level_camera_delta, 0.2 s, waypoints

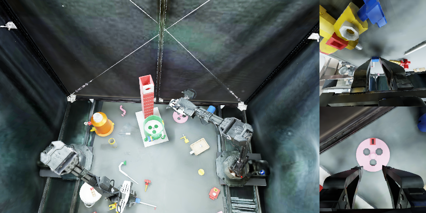R 179 1127 519, 14 97 22, 85 0 -53, 34. L -86 1211 19, 49 87 -11, 22 0 97, 22. Camera 1226, 4 90 44, 100 -4 0

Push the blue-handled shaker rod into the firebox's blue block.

R507495509502503501501 L501468498500500499478
